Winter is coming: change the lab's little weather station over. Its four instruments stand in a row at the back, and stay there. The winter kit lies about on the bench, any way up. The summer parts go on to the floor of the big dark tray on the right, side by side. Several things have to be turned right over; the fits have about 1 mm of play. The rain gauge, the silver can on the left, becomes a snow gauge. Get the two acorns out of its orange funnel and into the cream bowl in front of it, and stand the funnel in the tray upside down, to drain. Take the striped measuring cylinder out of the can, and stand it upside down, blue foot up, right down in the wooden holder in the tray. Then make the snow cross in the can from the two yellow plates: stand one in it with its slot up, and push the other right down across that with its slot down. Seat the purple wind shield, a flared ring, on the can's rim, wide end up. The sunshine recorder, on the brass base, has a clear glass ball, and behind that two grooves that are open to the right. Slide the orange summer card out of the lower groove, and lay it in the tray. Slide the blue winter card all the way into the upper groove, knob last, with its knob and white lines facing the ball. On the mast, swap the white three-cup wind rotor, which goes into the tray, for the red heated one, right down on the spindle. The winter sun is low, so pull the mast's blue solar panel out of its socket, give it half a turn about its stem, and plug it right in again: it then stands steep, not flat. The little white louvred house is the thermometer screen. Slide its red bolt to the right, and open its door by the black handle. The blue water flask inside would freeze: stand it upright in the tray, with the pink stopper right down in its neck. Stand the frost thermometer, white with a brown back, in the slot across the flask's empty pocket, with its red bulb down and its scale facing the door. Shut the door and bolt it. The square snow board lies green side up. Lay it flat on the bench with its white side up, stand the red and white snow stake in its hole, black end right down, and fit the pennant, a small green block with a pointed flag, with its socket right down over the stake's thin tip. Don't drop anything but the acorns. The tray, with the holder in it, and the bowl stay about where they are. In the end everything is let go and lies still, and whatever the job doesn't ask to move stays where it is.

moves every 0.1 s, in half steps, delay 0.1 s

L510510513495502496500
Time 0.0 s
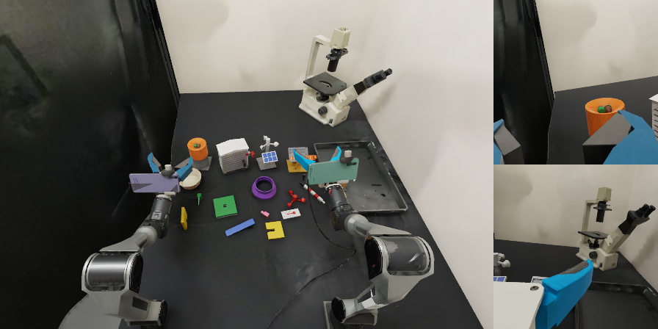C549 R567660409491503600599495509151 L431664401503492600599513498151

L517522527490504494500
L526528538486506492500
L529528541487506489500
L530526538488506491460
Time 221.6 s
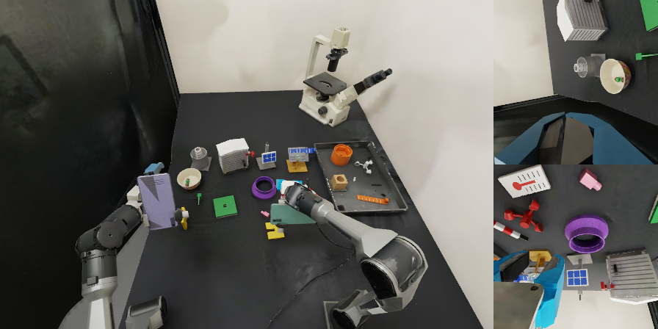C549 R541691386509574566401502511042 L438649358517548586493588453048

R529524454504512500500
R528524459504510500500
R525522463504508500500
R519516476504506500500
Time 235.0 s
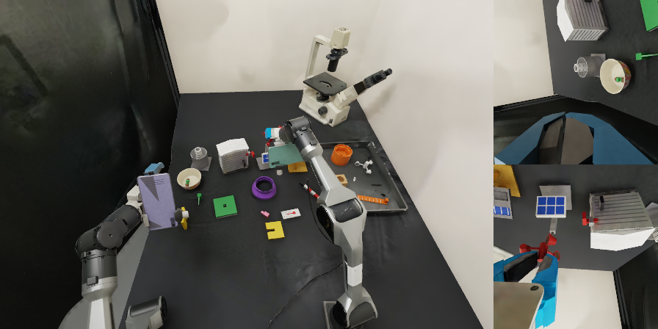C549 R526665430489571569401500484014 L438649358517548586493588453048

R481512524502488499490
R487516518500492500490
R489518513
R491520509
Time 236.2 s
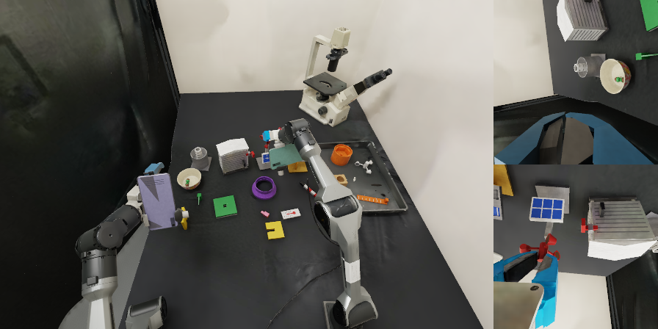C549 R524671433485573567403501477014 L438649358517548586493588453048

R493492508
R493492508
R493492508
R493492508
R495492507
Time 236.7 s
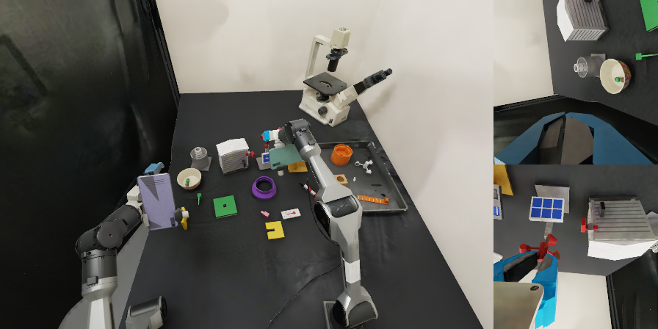C549 R524671433485572568403501477014 L438649358517548586493588453048

R496494505
R497494502
R497494502
R497494502
R497494502
R497494502
R497494502
R497494502
R497494502
R497496502
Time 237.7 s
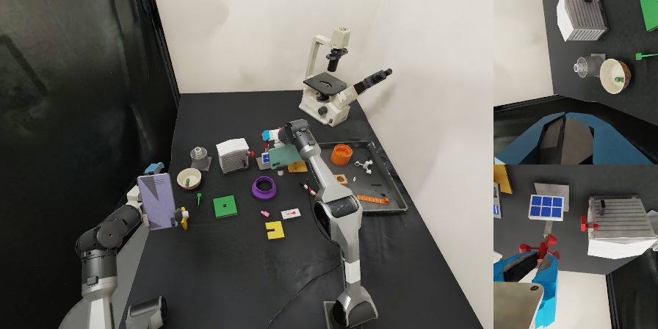C549 R524671434485571568403501477014 L438649358517548586493588453048

R497498502
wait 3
R497502499
R497506499
R497506499
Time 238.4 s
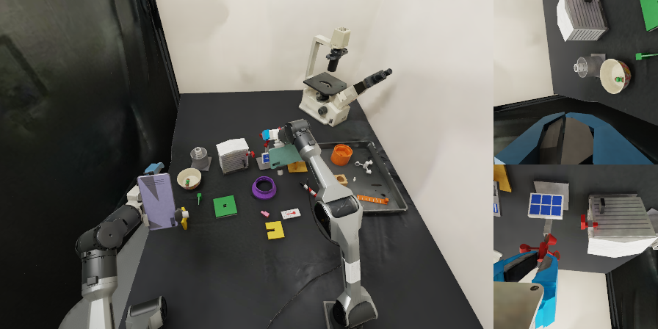C549 R524670434484571569403501477014 L438649358517548586493588453048

R497504499
R497504499
R497504499
R497504499
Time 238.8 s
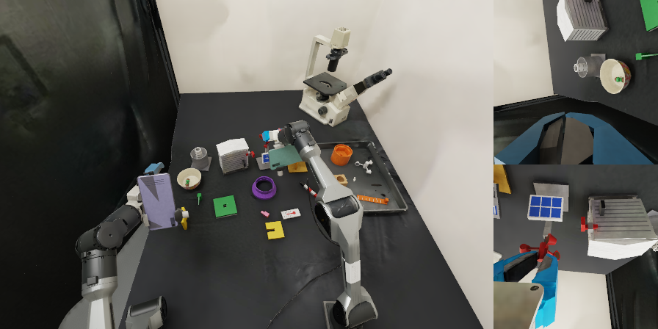C549 R524672434484571569403501477014 L438649358517548586493588453048

R497506499
R497506499
R497508499
R497510499
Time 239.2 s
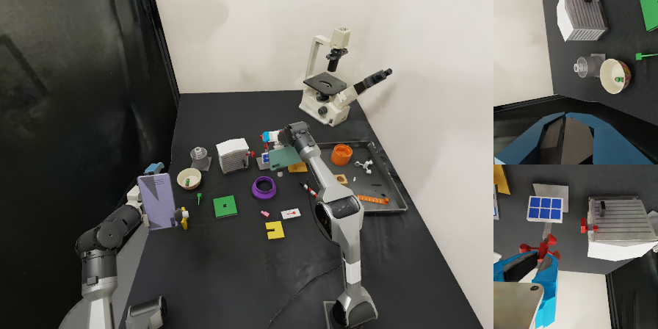C549 R524672434484571569403501477014 L438649358517548586493588453048

R498512501
R497512499
R497512499
R498510501
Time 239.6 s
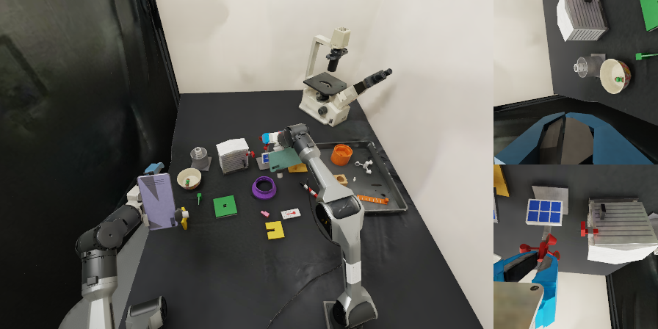C549 R524675434484571569403501477014 L438649358517548586493588453048

R498510501
R498506501
R499504498
hold
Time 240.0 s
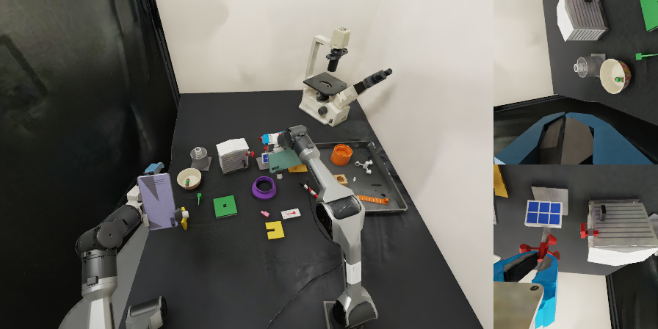C549 R523676434484571569403501477014 L438649358517548586493588453048

R499504498
R499504498
R499504498
R499504498
R499504498
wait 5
R502504499498500501520
R503504501498500501520
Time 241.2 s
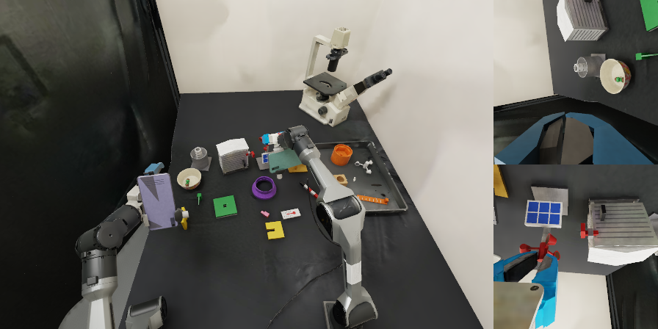C549 R523676434484571569403500477016 L438649358517548586493588453048

R502496492498500501514
R506488485
R507480476
R509472470
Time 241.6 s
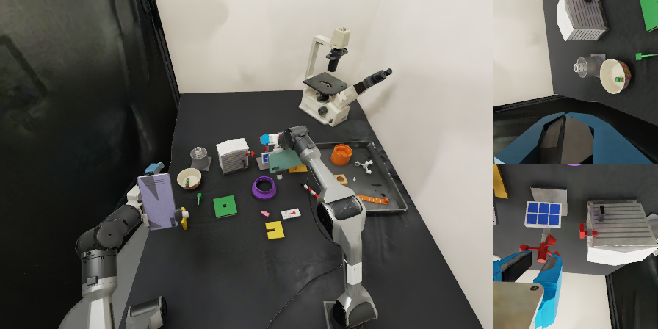C549 R524675433484571569403500477032 L438649358517548586493588453048

R508470468
R508472468
R506484478
R504494486
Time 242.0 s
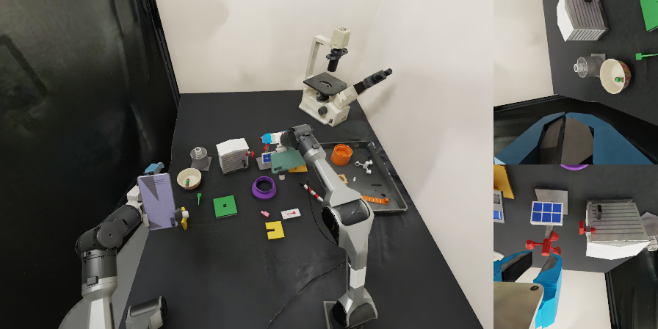C549 R525670429484570569403500477032 L438649358517548586493588453048

R502502492
R502504495
R503504496
R503502496
